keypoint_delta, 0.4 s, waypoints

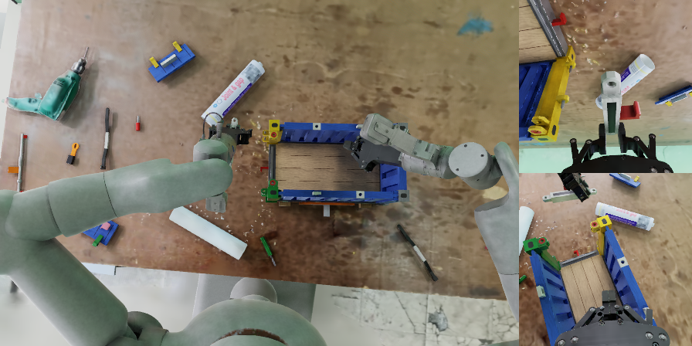R 189 859 160, -66 70 27, 34 -4 94, 0. L -62 935 211, 10 88 46, -99 4 13, 15. Camera 1150, 0 99 12, 100 0 0

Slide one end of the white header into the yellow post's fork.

R501500501499499499499499499 L539495477503499498473502504
